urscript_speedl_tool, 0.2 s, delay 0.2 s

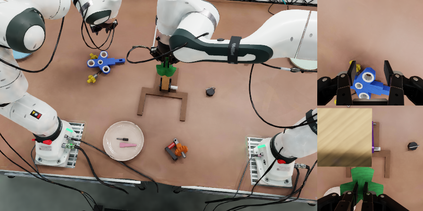R 42 799 520, 0 100 1, 99 1 -16, 13. L -289 997 847, -34 92 21, 88 23 41, 52. Camera 1153, 1 92 39, 100 -1 0

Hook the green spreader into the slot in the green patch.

speedl(in_tool([-0.021, -0.003, 0.018, 0.01, 0.29, 0.01]), a=5) # right
rq_move(254) # right
speedl(in_tool([0.000, 0.000, 0.000, 0.00, 0.00, 0.00]), a=5) # left
rq_move(105) # left
